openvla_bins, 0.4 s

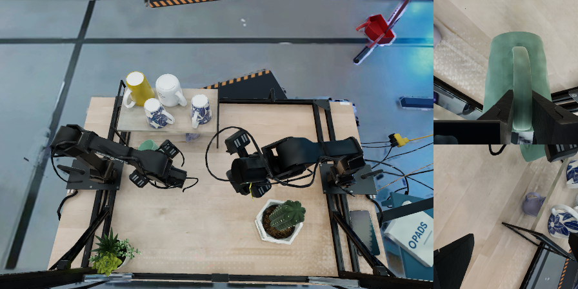R 56 54 759, -47 0 88, -45 -86 -24, 80. L -231 56 952, -20 -12 97, -71 70 -6, 11. Camera 1037, 0 -40 -92

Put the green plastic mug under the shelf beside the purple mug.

128 128 128 128 128 128 254 117 135 131 145 123 184 0
